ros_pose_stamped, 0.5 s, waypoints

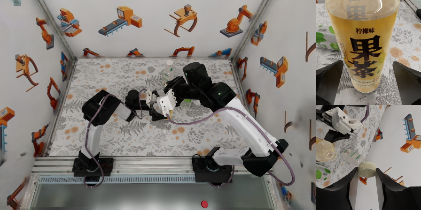R 260 -73 339, 42 69 -59, 50 38 78, 29. L 286 -72 81, -7 -100 -1, -100 7 2, 87. Camera -168 -19 944, 49 -1 -87, -1 -100 1
right_pose: {position: {x: 0.2603, y: -0.0734, z: 0.3389}, orientation: {x: 0.337, y: 0.827, z: 0.445, w: 0.070}}
right_gripper: {position: 0.0289}
left_pose: {position: {x: 0.2861, y: -0.0715, z: 0.0810}, orientation: {x: 0.489, y: -0.514, z: 0.477, w: 0.520}}
left_gripper: {position: 0.0869}

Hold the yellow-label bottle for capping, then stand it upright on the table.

right_pose: {position: {x: 0.2606, y: -0.0737, z: 0.3389}, orientation: {x: 0.338, y: 0.827, z: 0.444, w: 0.071}}
right_gripper: {position: 0.0239}
left_pose: {position: {x: 0.2890, y: -0.0879, z: 0.0760}, orientation: {x: 0.492, y: -0.508, z: 0.483, w: 0.517}}
left_gripper: {position: 0.0778}
